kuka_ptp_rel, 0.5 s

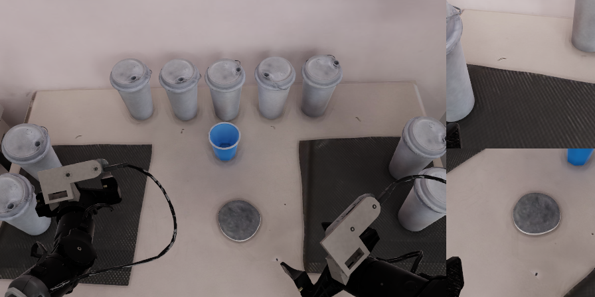R joints 40 48 -37 0 36 -2, 197 -132 203, 56 51 -65, 67 -74 0, 93. L joints -19 80 -29 -66 -28 44, 360 273 135, 84 17 -51, 21 -98 1, 93. Camera -2 -14 848, 52 2 -86, -1 -100 -3

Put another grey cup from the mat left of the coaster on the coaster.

R: GRIP(93.8)
L: PTP_REL {A1 -2.21, A2 -7.70, A3 10.33, A4 -2.38, A5 -5.30, A6 -2.16}
L: GRIP(93.8)
